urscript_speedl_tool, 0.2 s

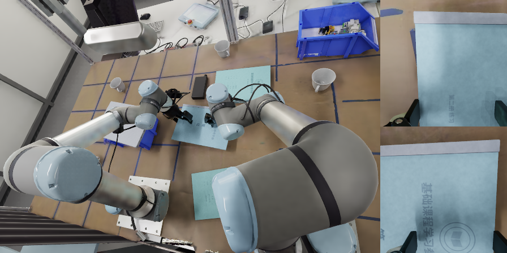R -146 857 414, -14 99 4, 94 15 -31, 88. L -339 856 479, 15 99 -4, 94 -15 -31, 88. Camera 927, -30 84 44, 94 34 0

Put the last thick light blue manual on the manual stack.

speedl(in_tool([0.048, 0.022, -0.005, 0.00, 0.00, 0.00]), a=5) # right
rq_move(0) # right
speedl(in_tool([0.045, 0.023, 0.003, 0.00, 0.00, 0.00]), a=5) # left
rq_move(1) # left
